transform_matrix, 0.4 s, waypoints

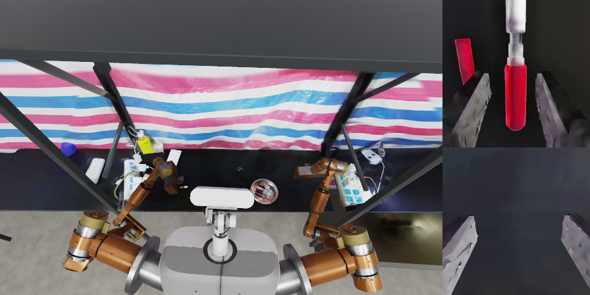R 481 -423 118, 26 0 -97, 12 -99 3, 44. L 427 270 32, 3 -18 -98, -98 -19 0, 23. Camera -132 -15 1280, 55 4 -83, 6 -100 0
right matrix: 0.959 0.118 0.258 0.481 0.122 -0.992 0.000 -0.423 0.256 0.032 -0.966 0.118; gripper: 0.044
left matrix: 0.183 -0.983 0.032 0.427 -0.966 -0.186 -0.178 0.270 0.181 0.002 -0.983 0.032; gripper: 0.023

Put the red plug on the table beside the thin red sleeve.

right matrix: 0.959 0.118 0.259 0.481 0.122 -0.993 0.000 -0.423 0.257 0.032 -0.966 0.118
left matrix: 0.180 -0.983 0.034 0.427 -0.968 -0.183 -0.173 0.270 0.176 -0.001 -0.984 0.082; gripper: 0.044
